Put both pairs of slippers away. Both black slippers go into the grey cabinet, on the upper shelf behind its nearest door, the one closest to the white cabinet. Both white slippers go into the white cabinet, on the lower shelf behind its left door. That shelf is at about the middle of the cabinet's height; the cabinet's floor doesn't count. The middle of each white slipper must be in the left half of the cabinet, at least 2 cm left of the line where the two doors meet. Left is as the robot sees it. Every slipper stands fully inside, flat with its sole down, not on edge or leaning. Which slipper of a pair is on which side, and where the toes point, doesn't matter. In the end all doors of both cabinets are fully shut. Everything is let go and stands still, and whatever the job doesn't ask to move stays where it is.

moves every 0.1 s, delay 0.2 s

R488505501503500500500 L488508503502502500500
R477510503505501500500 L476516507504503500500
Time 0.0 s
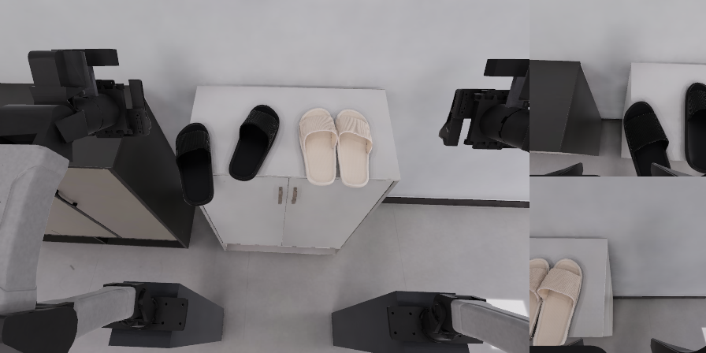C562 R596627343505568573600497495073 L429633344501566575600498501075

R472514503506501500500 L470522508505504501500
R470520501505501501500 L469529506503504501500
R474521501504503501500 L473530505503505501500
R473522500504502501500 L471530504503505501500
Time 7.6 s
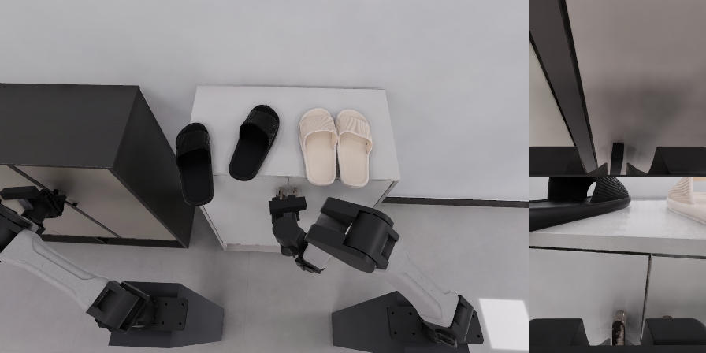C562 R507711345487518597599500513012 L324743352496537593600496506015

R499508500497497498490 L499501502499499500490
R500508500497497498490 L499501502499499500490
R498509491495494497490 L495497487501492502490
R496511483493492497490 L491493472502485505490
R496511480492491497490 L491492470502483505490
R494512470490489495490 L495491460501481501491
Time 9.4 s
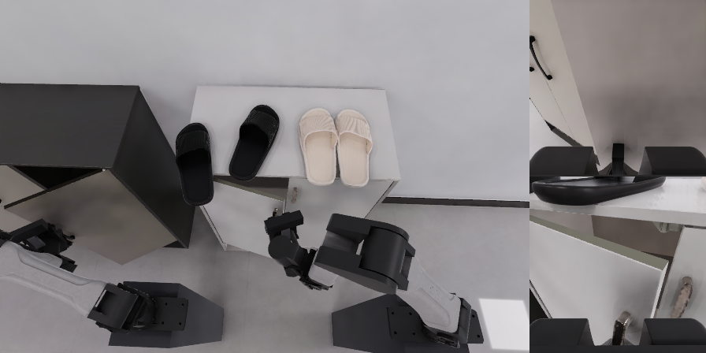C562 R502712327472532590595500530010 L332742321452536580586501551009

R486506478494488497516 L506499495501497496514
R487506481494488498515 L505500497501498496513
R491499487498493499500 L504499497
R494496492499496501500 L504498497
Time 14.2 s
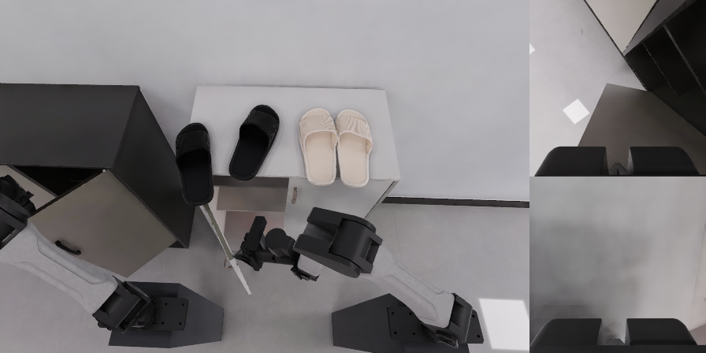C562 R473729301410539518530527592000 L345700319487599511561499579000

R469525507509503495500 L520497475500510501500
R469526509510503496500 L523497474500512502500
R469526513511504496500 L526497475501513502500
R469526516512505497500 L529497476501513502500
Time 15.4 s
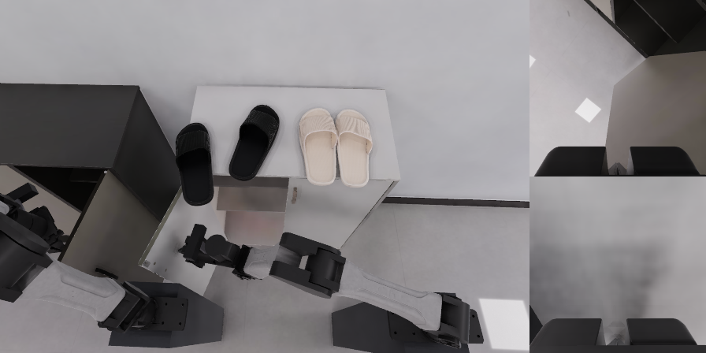C562 R431730306405524522524503597000 L373698294491599511578500563000

R514512530503509500500 L516502500501507499500
R535506519502509500500 L506502502501505500500
R546500508502507501500 L504502503501504500500
R542484507502508502500 L501489509505507501500
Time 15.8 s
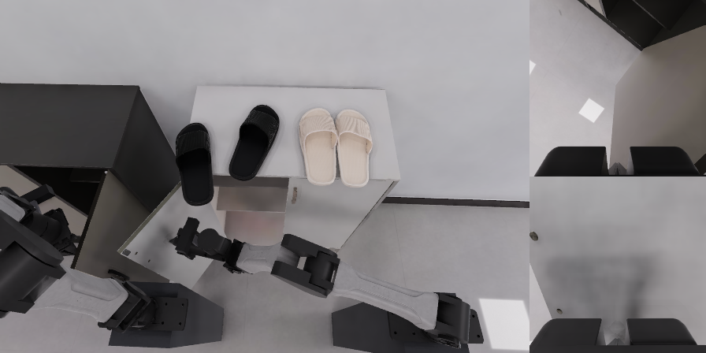C562 R427732312406520526527501596000 L380698292492599511582500558000

R534467511503509503500 L498475515509510503500
R530459516503510503500 L495463521512513504500
R518462519503509505500 L493467520511511504500
R526462522502512501500 L486468527515512507500
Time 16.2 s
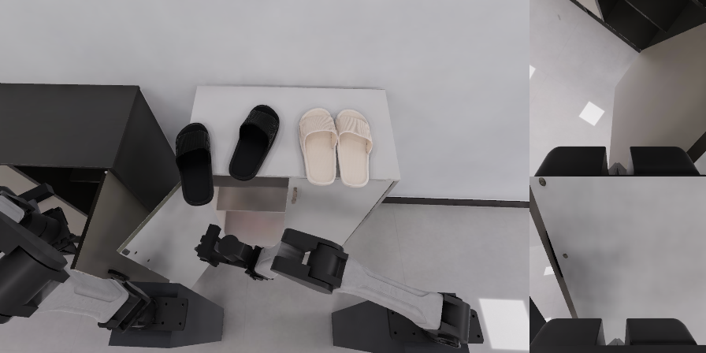C562 R444736308409530528530502595000 L381695292492599514584499555000

R539464522500514496500 L485470530518513508500
R543462518498515492500 L484471532520514509500
R532456518498514492500 L480470534522514510500
R521461517498512493500 L478474532521512510500
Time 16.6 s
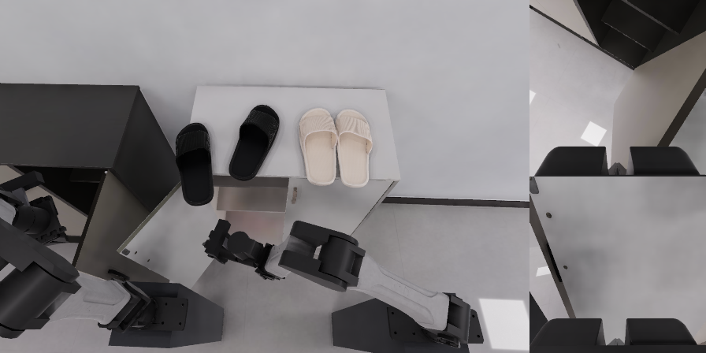C562 R453724309412533533535500593000 L378687298488595528588497547000

R517471514498510494500 L480478527518510510500
R517485511497509494500 L483482523516508509500
R518496510497508493500 L485483519513507508500
R517500509497508493500 L487486516511506507500
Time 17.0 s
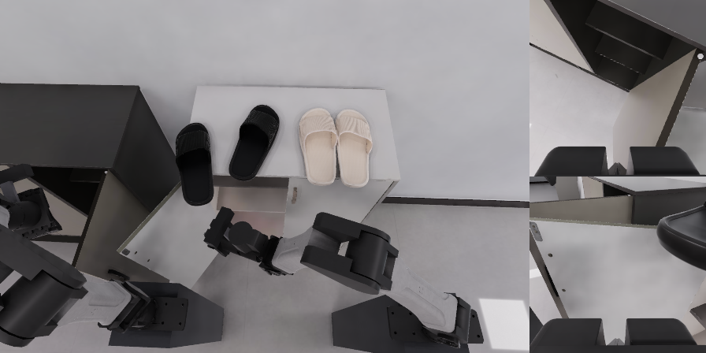C562 R456707312414533539541500591000 L374683303486590542591495540000

R514498510498507495500 L490489513509506506500
R512496510499507496500 L491490512508506506500
R510495510499506497500 L492491511508505506500
R510496510499506498500 L492492510507505505500
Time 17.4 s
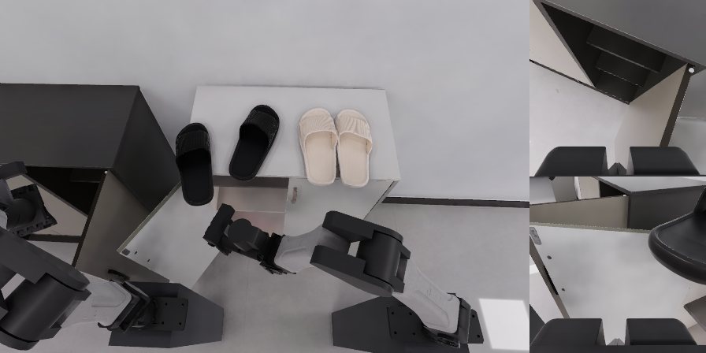C562 R458703312416537540543500590000 L371681307484584551593495537000

R510497510499506498500 L493494509506504505500
R510499510499506498500 L495496508505504504500
R509500510499506497500 L496497507504504504500
R509500510499506498500 L497497506504504503500
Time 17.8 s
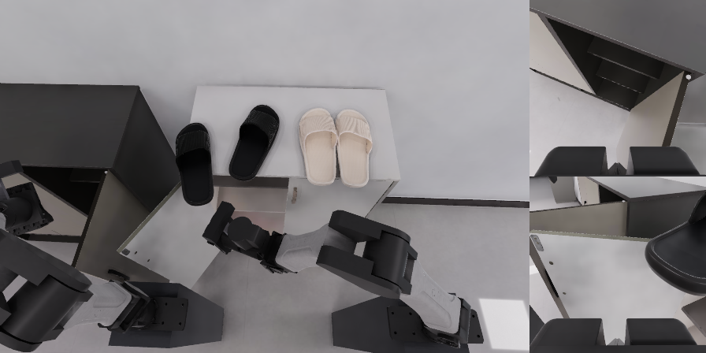C562 R458700312416537540543500590000 L370679308483582555594496535000

R509501510499506498500 L497498505503503503500
R508502510499506498500 L497498505503503503500
R508503510499506498500 L497499505502502502500
R508504510499506498500 L498499504
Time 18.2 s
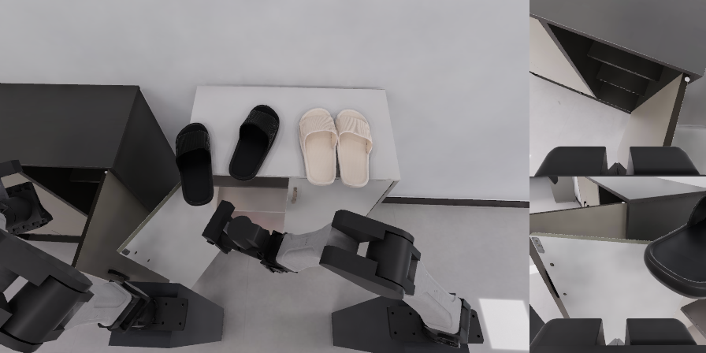C562 R458699311416537540543500590000 L369679309482581556594497534000

R508504510500506498500 L499499502
R508503510500506498500
R507503509500505499500
R505502507500504499500
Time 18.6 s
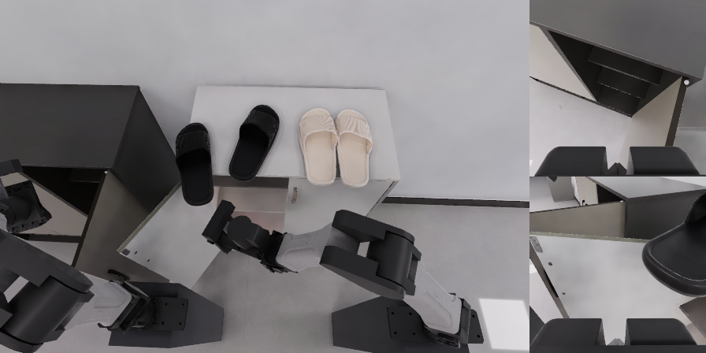C562 R459699312417538541545500589000 L368679310482579558595498532000

R503501505
hold
hold
hold
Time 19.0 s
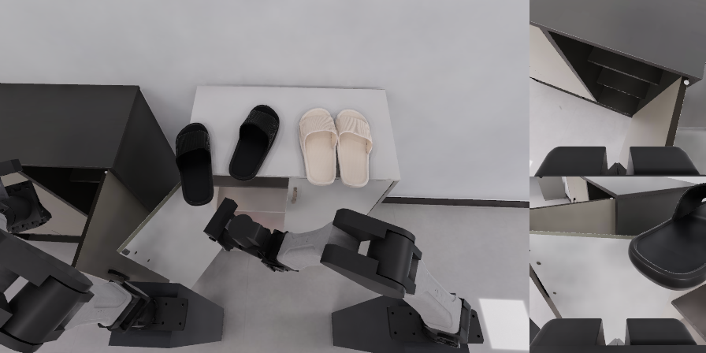C562 R461700314420539545549499587000 L368679310482579559595498532000

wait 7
R513494502498503498500 L509498509504499502500
R527489506496506497500 L518496518508498504500
R538484510494510495500 L525494525511497507500
R533487512495510496500 L519492524511496507500
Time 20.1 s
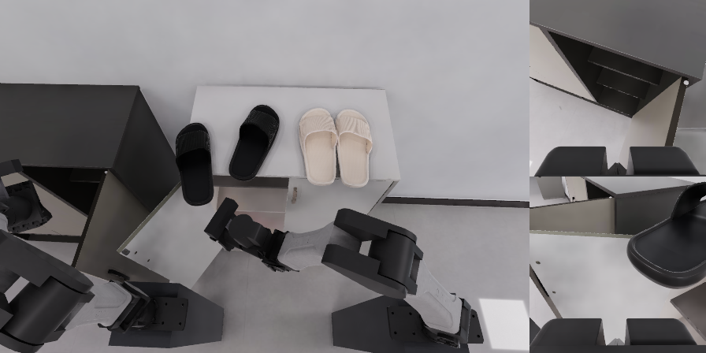C562 R462699314420540545549499587000 L370679310481578559595498532000

R534489513496511495514 L516491524512495507514
R538494510495510494507 L517491524512494507508
R544495508494511492506 L525493525513495507507
R536497508495509494494 L520493521511496506495
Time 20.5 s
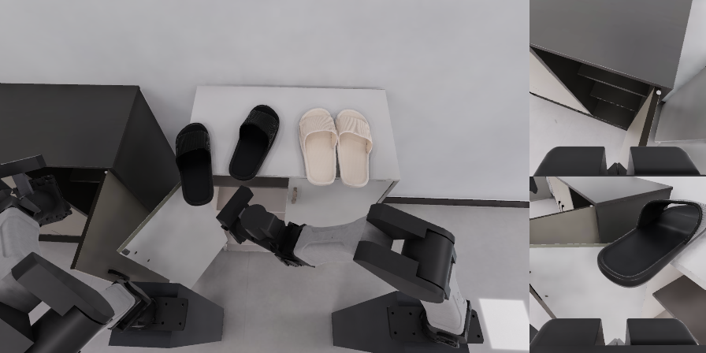C562 R471690317425543551557502582006 L379679317478571566595500532007

R535494509496510494514 L518492520512495506514
R537494508495510494512 L519491521513495506508
R544494507494511493507 L526492523514496507505
R537496506495509494500 L519492519512496505500
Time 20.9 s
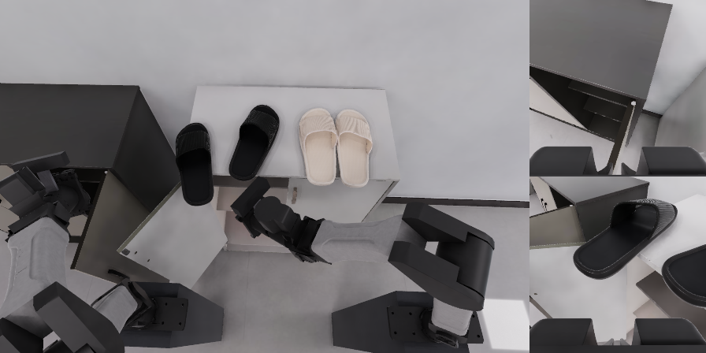C562 R482685320431547555564503577011 L389679323475563573595502531013

R537495507496509494510 L519491518512495505507
R539496506495509494510 L521491519514496505508
R545496506494510493507 L530492520515497506505
R537498505495509494500 L522493516513497504500
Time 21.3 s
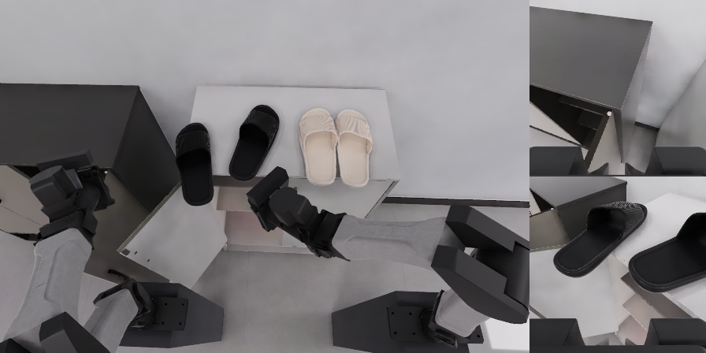C562 R492678322437550560571504571022 L398679329474555579596504529021

R536497505495509494510 L521492515513496504507
R538499503495509493511 L523491515514497504508
R544498503494510493507 L533492516514499504505
R539499504495509494500 L526492513512499502500
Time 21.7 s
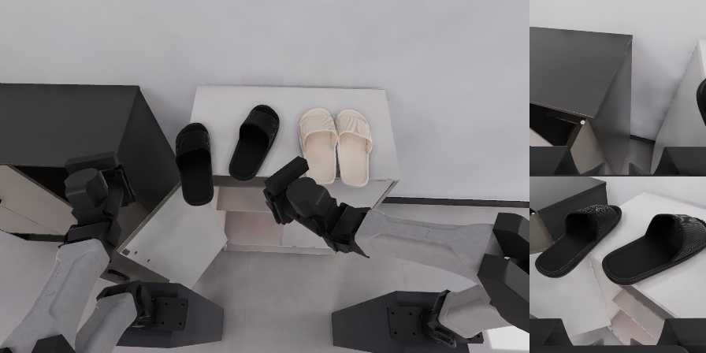C562 R502672324444553563577504564033 L409679334475546585596505526029

R538498504495509494510 L523488513514497502500
R539499502494509493512 L525488513516496502500
R544497502493510493507 L534490513517497503500
R538499502494508494500 L526491510514496502500
